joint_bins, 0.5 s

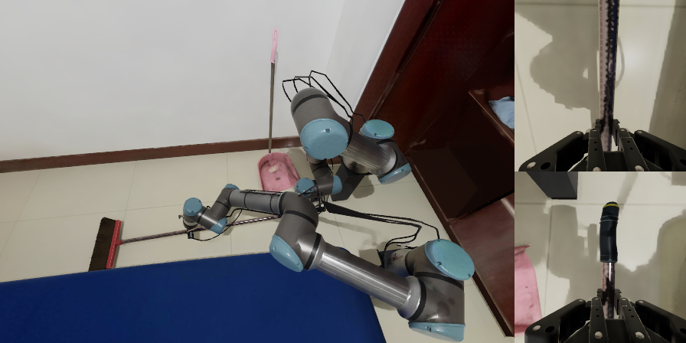R joints 93 -37 145 -194 -92 2, 294 -112 139, -6 -3 -100, -1 100 -3, 22. L joints 57 -1 34 -137 -83 -32, 857 -109 92, 27 -2 -96, -1 100 -3, 22. Camera 564 330 1266, -7 -54 -84, -99 13 0

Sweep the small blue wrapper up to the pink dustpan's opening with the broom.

124 102 133 153 128 123 0 127 124 126 139 127 127 0
